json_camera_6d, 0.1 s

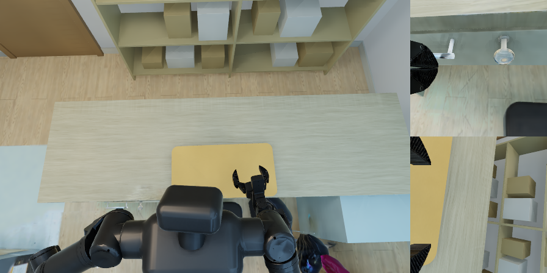R 197 147 1199, -12 -61 78, 98 -18 1, 105. L -465 410 1399, 0 -19 98, 2 98 19, 0. Camera 1406, -1 -31 -95
{"right": {"position": [0.197, 0.147, 1.199], "rotation": [-0.131, -0.770, -0.625, 0.984, -0.176, 0.010], "gripper": 0.105}, "left": {"position": [-0.465, 0.410, 1.399], "rotation": [1.000, -0.019, -0.003, 0.019, 0.982, 0.190], "gripper": 0.000}}

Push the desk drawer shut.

{"right": {"position": [0.197, 0.147, 1.199], "rotation": [-0.131, -0.770, -0.625, 0.984, -0.176, 0.010], "gripper": 0.105}, "left": {"position": [-0.465, 0.396, 1.401], "rotation": [1.000, -0.017, -0.002, 0.017, 0.979, 0.201], "gripper": 0.000}}
